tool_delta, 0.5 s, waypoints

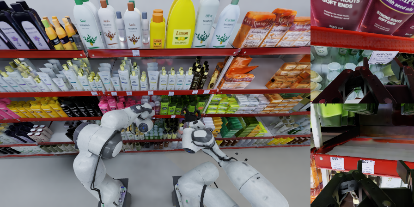R 276 695 588, 23 0 97, -97 0 23, 60. L -11 974 645, 17 73 66, 97 -25 2, 43. Camera 1276, 1 75 66, 100 -1 0

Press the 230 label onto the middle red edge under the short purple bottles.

R500500499500500500501 L514500509499501500485
